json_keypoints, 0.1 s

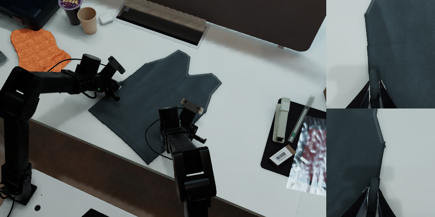R 439 -89 18, 69 -9 -72, -13 -99 0, 13. L 484 216 19, 61 -32 -73, -45 -89 1, 13. Camera -189 -271 1253, 46 21 -87, 42 -91 1
{"right": {"points": [356.9, -77.6, 104.5, 441.6, -72.6, 18.1, 437.2, -105.4, 18.2]}, "left": {"points": [410.4, 254.0, 106.2, 476.2, 201.5, 19.1, 491.1, 230.7, 18.9]}}

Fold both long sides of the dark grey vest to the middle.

{"right": {"points": [357.4, -93.2, 110.8, 441.8, -84.7, 25.3, 441.5, -104.7, 25.4]}, "left": {"points": [372.8, 242.4, 112.0, 447.6, 203.8, 25.9, 454.5, 222.6, 25.8]}}
